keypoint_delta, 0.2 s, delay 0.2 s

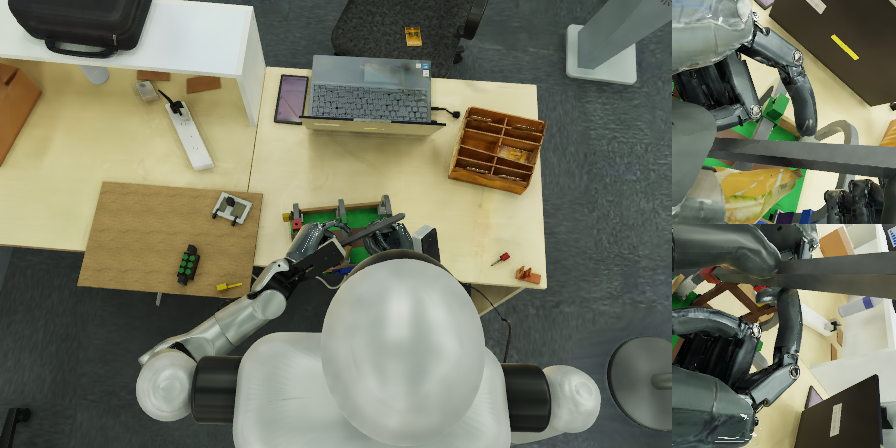R 63 1050 344, -93 -31 18, 16 8 98, 10, tips 29 115 122, 18 132 131, 2 107 74, -19 110 78, -39 109 74. L 28 1093 342, 91 42 5, 7 -3 -100, 27, tips 55 -112 114, 58 -145 129, 28 -105 67, 7 -114 72, -12 -119 68. Camera 1323, 0 94 33, 100 0 0

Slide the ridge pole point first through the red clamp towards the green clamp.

R500500500502501510498499490t500500500i500500500 L500501499499500525503498471t500494496i497510498
